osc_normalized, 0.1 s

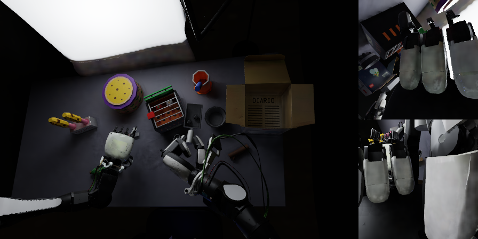R 404 -140 180, 49 -3 -87, -11 -99 -3, 17, tips 40 92 66, 43 49 71, 22 73 5, 37 71 -9, 48 71 -25. L 412 114 59, 15 -42 -89, 94 -21 26, 88, tips 39 -130 73, 40 -15 78, 22 -72 11, 34 -72 -3, 47 -70 -18. Camera 312 -245 867, 22 19 -96, 0 -98 -20

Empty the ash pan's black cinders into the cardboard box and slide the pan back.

[0.035, -0.063, 0.047, 0.009, 0.008, -0.114, 1.00, 0.000, 0.000, 0.000, 0.000, 0.000, 0.000, 0.000, 0.000, 0.000, 0.000, 0.000, 0.000, 0.000, 0.000, 0.000, 0.000, 0.000, 0.000, 0.000, 0.000, 0.000, -1.00, 0.000, 0.000, 0.000, 0.000, 0.000, 0.000, 0.000, 0.000, 0.000, 0.000, 0.000, 0.000, 0.000, 0.000, 0.000]
